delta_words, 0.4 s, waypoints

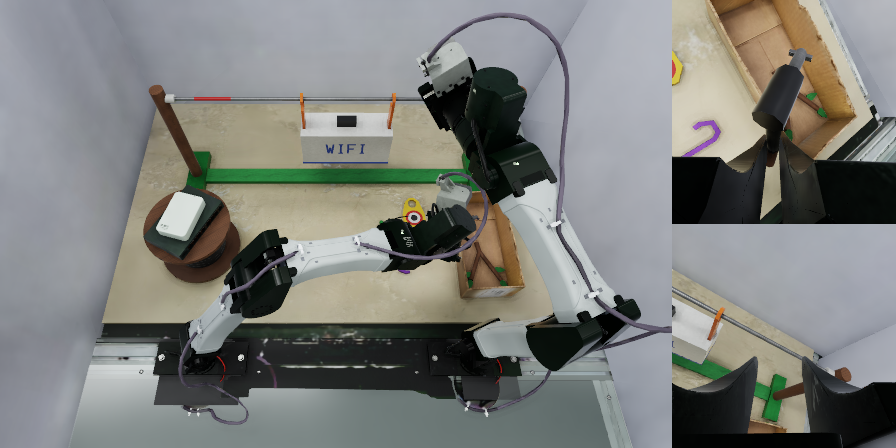R 208 535 569, -17 18 97, 83 -50 24, 40. L 270 811 395, 61 57 55, 79 -35 -51, 12. Camera 957, 1 88 48, 100 -1 0

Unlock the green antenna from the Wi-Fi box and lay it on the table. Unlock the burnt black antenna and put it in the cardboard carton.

R open 1 L right 56 down 25 near 26 tipaway 3 ccw 2 tipright 4 close 12
